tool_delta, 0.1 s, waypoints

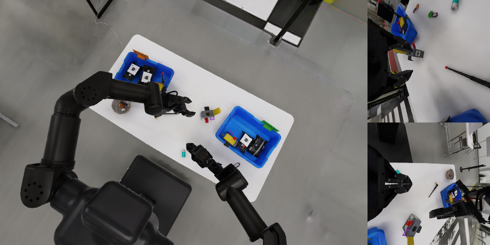R 24 1031 53, -51 70 49, 70 0 72, 0. L 41 1035 269, 53 84 12, -30 6 95, 63. Camera 1152, 0 98 17, 100 0 0

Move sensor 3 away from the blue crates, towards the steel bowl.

R501501500499500501500 L496475521505494511499
